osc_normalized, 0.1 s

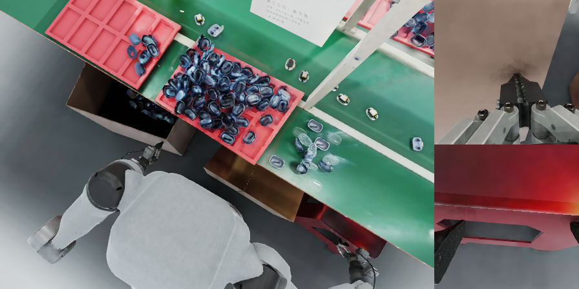R 233 -720 437, 53 0 -85, 0 -100 0, 100. L 177 344 492, 83 0 -56, 0 -100 0, 0. Camera 118 -21 1765, 15 9 -98, 52 -85 0

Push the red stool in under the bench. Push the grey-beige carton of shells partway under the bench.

[0.069, -0.011, -0.001, 0.000, 0.000, 0.000, -1.00, 0.032, -0.014, 0.015, -0.006, -0.001, -0.008, 1.00]
